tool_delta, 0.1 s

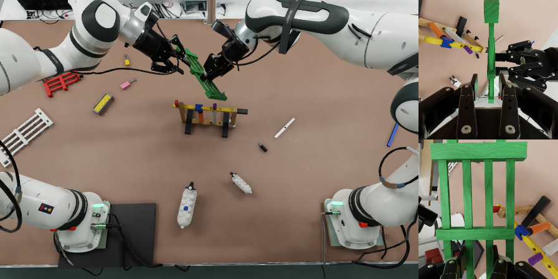R -11 753 504, -67 64 -39, 54 77 34, 37. L -85 700 513, 71 69 -15, 68 -62 39, 34. Camera 1055, 0 94 34, 100 0 0

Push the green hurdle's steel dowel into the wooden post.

R499500500500500500463 L504504506497500500499
